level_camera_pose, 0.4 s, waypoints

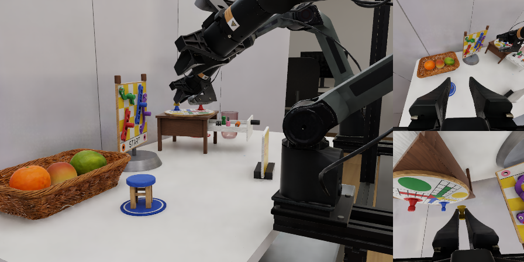R -56 109 1170, -56 65 50, -68 -2 -73, 12. L -15 4 702, -61 54 57, 68 0 73, 40. Camera 282, 0 18 98, 100 0 0
R486527542444565550432498427012 L496501425439554557568500573040

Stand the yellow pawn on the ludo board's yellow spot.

R486530543444566550432498427007 L496501425438554557568500573040
